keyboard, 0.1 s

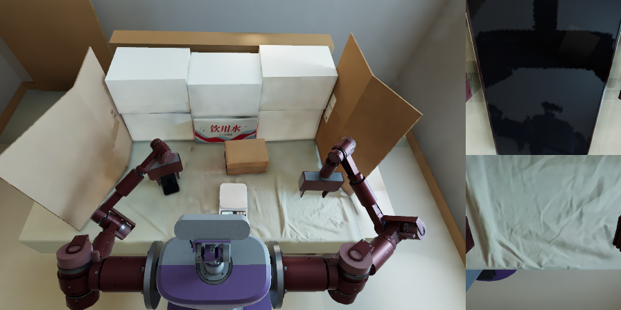R 382 1099 537, -1 100 -2, 100 1 -1, 92. L -294 1225 674, 0 100 0, 93 0 37, 92. Camera 1245, 2 83 56, 100 -3 0

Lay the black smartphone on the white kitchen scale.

L> f1 x4
